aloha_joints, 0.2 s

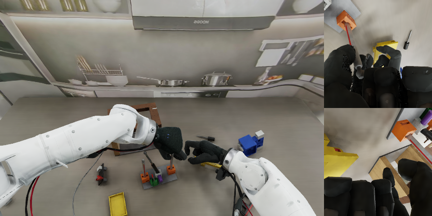R joints -76 -62 65 -70 -29 -30 15, 479 -102 76, -23 90 -37, -96 -16 22, 15, tips -15 -136 175, -15 -164 175, -15 -132 119, 0 -126 108, 13 -127 98. L joints 31 -63 -10 -76 68 -38 2, 440 -45 118, -26 -6 -96, 41 -91 -5, 7, tips -1 146 184, -4 163 177, -9 142 118, 2 139 106, 16 129 87. Camera 96 -6 694, 72 1 -69, 3 -100 1
[0.546, -1.107, -0.167, -1.326, 1.183, -0.663, 0.031, 0.06, -0.001, 0.146, 0.184, -0.004, 0.163, 0.177, -0.009, 0.142, 0.118, 0.002, 0.139, 0.106, 0.016, 0.129, 0.087, -1.324, -1.081, 1.142, -1.219, -0.507, -0.524, 0.264, 0.16, -0.015, -0.136, 0.175, -0.015, -0.164, 0.175, -0.015, -0.132, 0.119, 0.000, -0.126, 0.108, 0.013, -0.127, 0.098]

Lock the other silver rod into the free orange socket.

[0.551, -1.115, -0.161, -1.316, 1.191, -0.659, 0.039, 0.00, -0.001, 0.147, 0.183, -0.005, 0.164, 0.177, -0.009, 0.142, 0.118, 0.002, 0.139, 0.106, 0.016, 0.129, 0.087, -1.324, -1.081, 1.142, -1.219, -0.507, -0.524, 0.264, 0.18, -0.015, -0.136, 0.175, -0.015, -0.163, 0.174, -0.015, -0.132, 0.119, 0.000, -0.126, 0.108, 0.013, -0.127, 0.098]
